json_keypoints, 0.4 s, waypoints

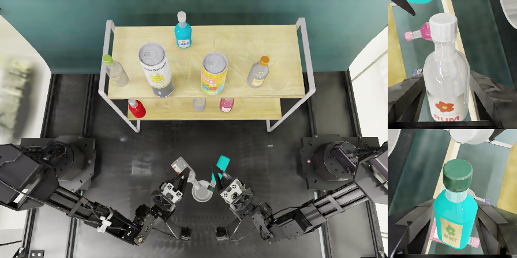R -48 -58 200, 74 65 -16, -3 27 96, 32. L -49 31 196, 77 -62 -13, 2 22 -98, 36. Camera -117 -4 894, 27 2 -96, 0 -100 -2
{"right": {"points": [-137.4, -136.4, 218.7, -47.4, -65.4, 174.9, -49.1, -51.3, 224.4]}, "left": {"points": [-141.8, 105.4, 211.6, -48.8, 36.9, 168.7, -49.7, 24.5, 223.3]}}

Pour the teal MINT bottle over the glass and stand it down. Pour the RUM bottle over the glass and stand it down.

{"right": {"points": [-133.8, -137.9, 218.9, -45.4, -61.2, 190.8, -46.9, -55.1, 209.7]}, "left": {"points": [-144.6, 107.0, 215.6, -54.5, 31.4, 189.8, -55.5, 26.2, 209.5]}}
